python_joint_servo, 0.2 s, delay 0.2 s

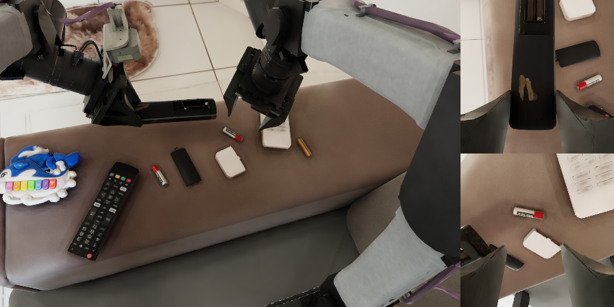R joints 3 103 77 -51 3 43, 354 -197 84, 22 -5 -97, -64 -76 -11, 59. L joints -14 136 112 -64 60 76, 414 -5 77, -18 -84 -50, -98 12 16, 46. Camera 68 5 578, 39 -26 -88, -30 -94 15
right.servo_j([0.051, 1.801, 1.346, -0.893, 0.056, 0.753])
right.gripper.move(0.059)
left.servo_j([-0.243, 2.365, 1.951, -1.108, 1.040, 1.334])
left.gripper.move(0.046)

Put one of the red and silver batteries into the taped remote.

right.servo_j([0.036, 1.925, 1.443, -0.951, 0.009, 0.873])
left.servo_j([-0.222, 2.348, 1.846, -1.000, 1.029, 1.477])
left.gripper.move(0.030)
